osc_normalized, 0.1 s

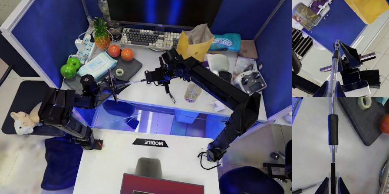R 317 -2 185, 31 48 -82, 83 29 48, 10. L 275 135 177, 33 -94 0, 62 22 76, 8. Camera -176 14 894, 47 3 -88, 9 -100 1

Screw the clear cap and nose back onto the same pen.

[-0.010, 0.019, -0.002, 0.000, 0.000, 0.000, 1.00, 0.000, 0.000, 0.000, 0.000, 0.000, 0.000, 1.00]
